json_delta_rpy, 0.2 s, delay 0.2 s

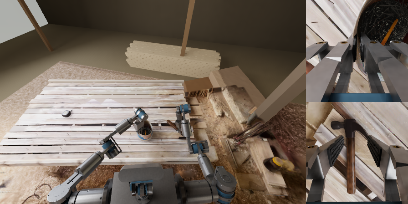R 522 -354 237, -1 -25 -97, -61 77 -19, 45. L 523 53 229, -3 3 -100, 71 -70 -4, 5. Camera -75 -33 1360, 66 -4 -75, -7 -100 0

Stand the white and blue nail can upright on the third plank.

{"right": {"grip": 0.50}, "left": {"position": {"x": 0.8, "y": -0.3, "z": 0.6}, "grip": 0.37}}
